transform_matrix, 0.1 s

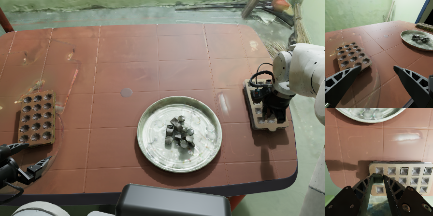R 494 -276 78, 0 0 -100, 98 18 0, 24. L 251 412 103, 75 -29 -59, -36 -93 1, 82. Camera 5 2 856, 51 7 -85, 14 -99 0
right matrix: -0.181 0.983 -0.004 0.494 0.983 0.181 0.002 -0.276 0.003 -0.004 -1.000 0.078; gripper: 0.024
left matrix: 0.556 -0.357 0.750 0.251 -0.203 -0.934 -0.295 0.412 0.806 0.012 -0.592 0.103; gripper: 0.082

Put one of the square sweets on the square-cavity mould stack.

right matrix: -0.181 0.984 -0.004 0.501 0.984 0.181 0.001 -0.277 0.002 -0.004 -1.000 0.068; gripper: 0.000
